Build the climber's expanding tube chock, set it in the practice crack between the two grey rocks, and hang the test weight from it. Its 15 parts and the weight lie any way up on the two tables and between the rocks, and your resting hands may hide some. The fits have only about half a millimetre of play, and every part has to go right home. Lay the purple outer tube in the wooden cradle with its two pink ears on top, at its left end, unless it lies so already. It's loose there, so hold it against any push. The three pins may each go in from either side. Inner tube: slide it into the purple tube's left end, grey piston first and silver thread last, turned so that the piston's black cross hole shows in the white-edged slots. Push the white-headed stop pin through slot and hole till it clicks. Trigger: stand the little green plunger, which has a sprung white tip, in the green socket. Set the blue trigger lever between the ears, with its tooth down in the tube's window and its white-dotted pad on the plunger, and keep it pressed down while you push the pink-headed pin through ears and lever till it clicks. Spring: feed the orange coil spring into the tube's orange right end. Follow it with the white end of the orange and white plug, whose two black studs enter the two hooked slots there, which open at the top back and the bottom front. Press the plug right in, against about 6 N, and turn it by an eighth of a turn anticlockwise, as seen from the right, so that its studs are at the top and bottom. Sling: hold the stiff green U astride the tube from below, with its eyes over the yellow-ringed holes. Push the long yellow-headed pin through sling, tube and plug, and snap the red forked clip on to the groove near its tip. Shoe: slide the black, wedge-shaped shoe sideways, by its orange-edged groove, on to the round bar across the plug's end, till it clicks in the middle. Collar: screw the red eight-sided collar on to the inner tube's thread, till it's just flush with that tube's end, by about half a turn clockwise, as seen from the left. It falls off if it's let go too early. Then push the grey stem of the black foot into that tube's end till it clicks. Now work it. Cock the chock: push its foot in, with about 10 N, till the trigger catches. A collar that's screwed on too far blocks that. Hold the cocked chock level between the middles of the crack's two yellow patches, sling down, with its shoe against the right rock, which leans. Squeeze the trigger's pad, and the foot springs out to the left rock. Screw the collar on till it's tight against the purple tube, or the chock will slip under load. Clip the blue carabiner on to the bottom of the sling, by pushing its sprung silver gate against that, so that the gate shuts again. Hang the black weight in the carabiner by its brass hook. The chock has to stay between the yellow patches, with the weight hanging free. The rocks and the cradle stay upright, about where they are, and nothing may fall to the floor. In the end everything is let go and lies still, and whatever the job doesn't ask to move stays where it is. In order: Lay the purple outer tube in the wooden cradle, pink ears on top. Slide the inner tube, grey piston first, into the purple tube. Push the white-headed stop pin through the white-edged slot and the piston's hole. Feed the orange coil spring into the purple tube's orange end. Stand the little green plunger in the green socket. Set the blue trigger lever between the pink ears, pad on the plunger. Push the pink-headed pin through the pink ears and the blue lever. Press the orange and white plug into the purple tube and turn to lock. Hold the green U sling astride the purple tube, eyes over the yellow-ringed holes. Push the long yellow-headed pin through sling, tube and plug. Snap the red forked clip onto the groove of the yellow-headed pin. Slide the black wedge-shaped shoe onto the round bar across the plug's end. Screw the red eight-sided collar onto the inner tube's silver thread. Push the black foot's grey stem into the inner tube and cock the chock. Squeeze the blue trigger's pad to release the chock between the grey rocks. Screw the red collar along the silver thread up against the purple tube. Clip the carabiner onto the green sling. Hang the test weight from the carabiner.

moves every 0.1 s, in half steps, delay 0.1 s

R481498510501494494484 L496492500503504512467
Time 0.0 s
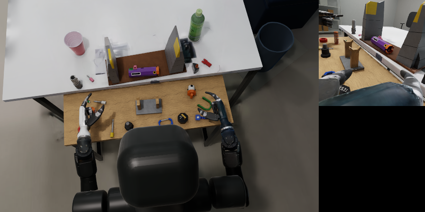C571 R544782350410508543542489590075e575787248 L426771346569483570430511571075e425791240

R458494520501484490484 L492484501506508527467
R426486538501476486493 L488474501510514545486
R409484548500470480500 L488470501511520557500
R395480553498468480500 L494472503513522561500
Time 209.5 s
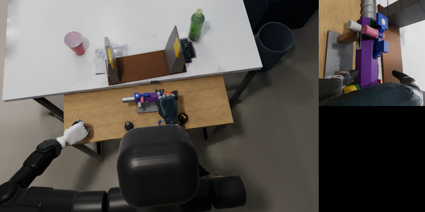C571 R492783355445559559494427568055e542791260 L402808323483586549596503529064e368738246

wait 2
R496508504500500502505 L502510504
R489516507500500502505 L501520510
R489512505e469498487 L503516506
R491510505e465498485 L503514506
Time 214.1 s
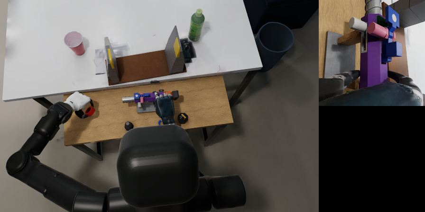C571 R489790358445559559494427568040e535790258 L413797345515596475537518591046e375739275

L542492502458468480490
L544490500458470480490
L544486502458468480490
L546484502458468480490
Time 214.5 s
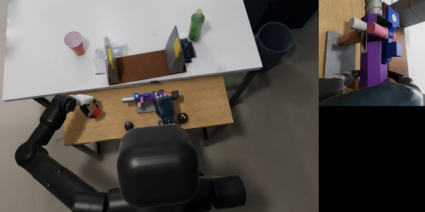C571 R489790358445559559494427568040e535790258 L421797343536580451520544587046e381740283

L546484506459466482490
L547482510459466482490e528480547
L549478518462466480490e530474549
L540478524463464487490
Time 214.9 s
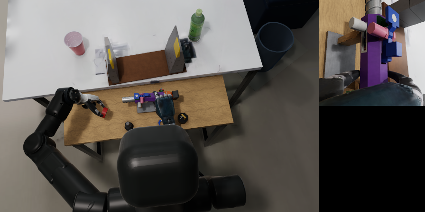C571 R489790358445559559494427568040e535790258 L430794343560556442508568573046e387740292

L541478530463462485490
L545482532463462483490
L547482540469462483490e538456550
L544482548473462486490e537426558
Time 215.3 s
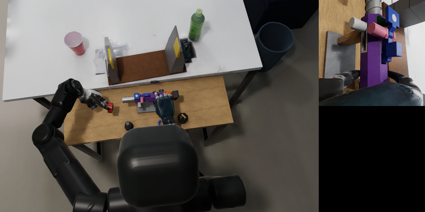C571 R489790358445559559494427568040e535790258 L439791348581531450501585553046e394737300

L524492540484476499490
L523492530494488503490
L517494514496494500490
L504500504
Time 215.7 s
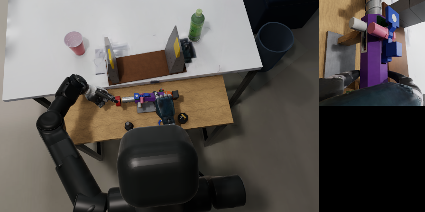C571 R489790358445559559494427568040e535790258 L446788354590520461499590543046e400728308

hold
hold
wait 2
L504500502
L510498505500498502490
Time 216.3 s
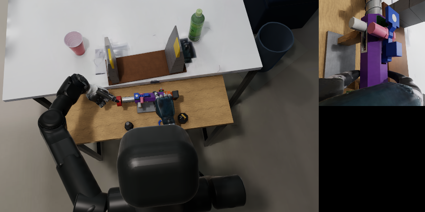C571 R489790358445559559494427568040e535790258 L447789354590520461498591542046e401727309

L509500507e511480511
L507500507
L506498501
L502496498
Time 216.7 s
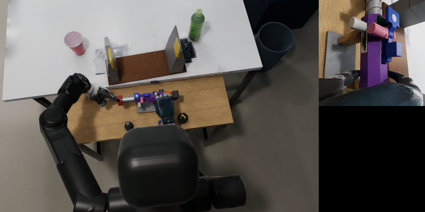C571 R489790358445559559494427568040e535790258 L448789355590521462497591542046e402725310

L504500500
L508502503e511484511
L510500501e513478511
L508500499
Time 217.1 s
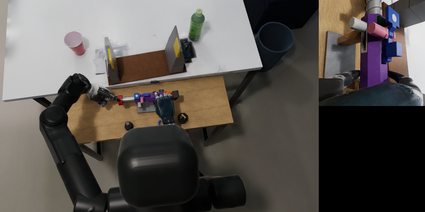C571 R489790358445559559494427568040e535790258 L448789356591520463496591541046e403724311

L508496499
L512498499502502498490
L510498499e509488507
L506498499e509488507
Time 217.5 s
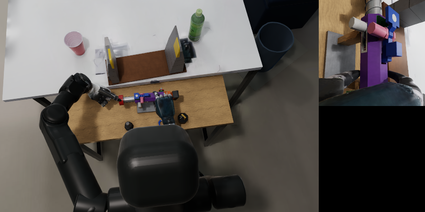C571 R489790358445559559494427568040e535790258 L449789356590522463496591542046e404722312

L504498498
L504498500
L504498498
L504498498
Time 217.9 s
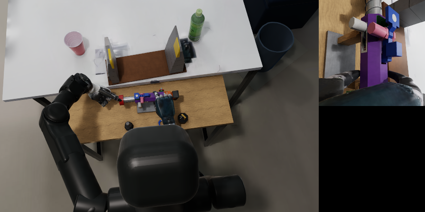C571 R489790358445559559495427568040e535790258 L449789356590522462496590542046e405721312

L504498498
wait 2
L504498498
L508500499
L510498501
L510498505e517484512
L512500501e519484512
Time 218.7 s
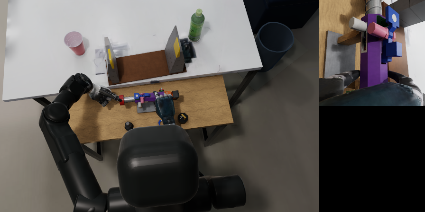C571 R489790358445559559495427568040e535790258 L450789356590522463496590543046e405720312

L512504499500502502490
L514500499
L514496499
L514496499
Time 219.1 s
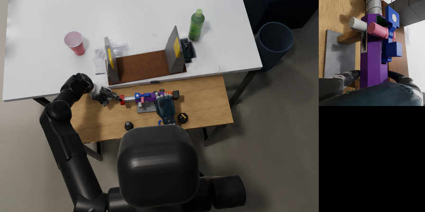C571 R489790358446559560495427568040e535790258 L450789356590523463495590543046e407718314

L514496499e513492507
L514498499e513492507
L512498499
L514496499
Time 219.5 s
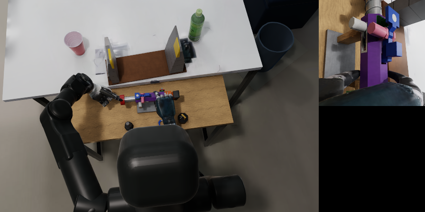C571 R489790358446559560495427568040e535790258 L450789356590523463494590542046e408717314

L514496499
L512498499
L510498499
L508498499
